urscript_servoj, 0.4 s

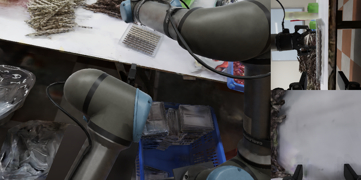R joints -76 -134 -78 -51 84 46, 771 -283 14, 14 -10 -98, -55 -84 0, 70. L joints -128 -161 -103 85 109 90, 521 -156 13, 94 -33 -1, -1 0 -100, 52. Camera 72 -3 745, 42 -17 -89, -18 -98 10
servoj([-1.3308, -2.3314, -1.3679, -0.8986, 1.4676, 0.8114]) # right
rq_move(52) # right
servoj([-2.2278, -2.8145, -1.7963, 1.4793, 1.9108, 1.5715]) # left
rq_move(103) # left

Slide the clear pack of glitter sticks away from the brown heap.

servoj([-1.2951, -2.2806, -1.4702, -0.8493, 1.4723, 0.8099]) # right
servoj([-2.2203, -2.8200, -1.7626, 1.4511, 1.9040, 1.5712]) # left
rq_move(102) # left
